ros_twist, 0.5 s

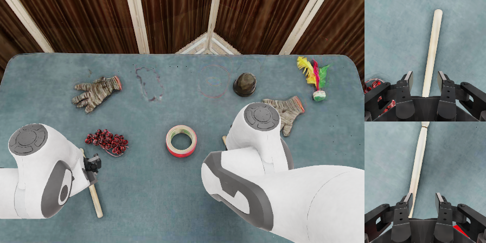R 426 -165 73, -1 -1 -100, -58 81 -1, 38. L 340 279 74, -2 1 -100, -59 81 2, 41. Camera 218 -18 852, 38 2 -92, 8 -100 1

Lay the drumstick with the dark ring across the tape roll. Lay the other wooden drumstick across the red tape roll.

right_twist: {linear: {x: -0.005, y: -0.032, z: -0.001}, angular: {x: 0.00, y: -0.01, z: -0.19}}
right_gripper: {position: 0.038}
left_twist: {linear: {x: -0.023, y: 0.006, z: -0.003}, angular: {x: 0.00, y: 0.01, z: -0.15}}
left_gripper: {position: 0.042}
